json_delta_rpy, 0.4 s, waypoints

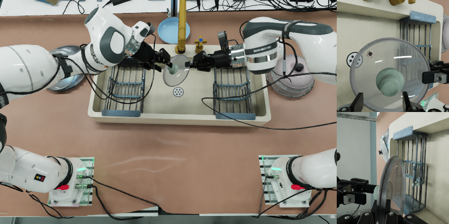R 431 -47 282, 4 93 -36, -1 -36 -93, 14. L 422 54 282, -3 -63 -78, -4 -78 63, 59. Camera -38 30 1035, 32 1 -95, 0 -100 -2

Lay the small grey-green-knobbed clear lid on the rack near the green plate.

{"right": {"position": {"x": -0.8, "y": -0.2, "z": -0.1}, "grip": 0.00}, "left": {"position": {"x": 7.6, "y": -26.3, "z": -14.7}, "rotation": {"roll": -0.1, "pitch": 0.1, "yaw": 0.0}}}
